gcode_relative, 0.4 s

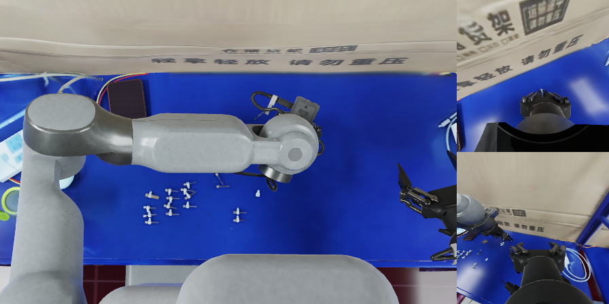R 299 -335 198, 79 20 -57, 26 -97 2, 89. L 409 -141 29, 40 -17 -90, -40 -92 0, 6. Camera 109 2 1301, 18 0 -98, 1 -100 0

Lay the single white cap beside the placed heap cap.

T2 G91 G1 X-1.9 Y-0.1 Z0.7 A0.1 B0.1 C-0.2 S0.7
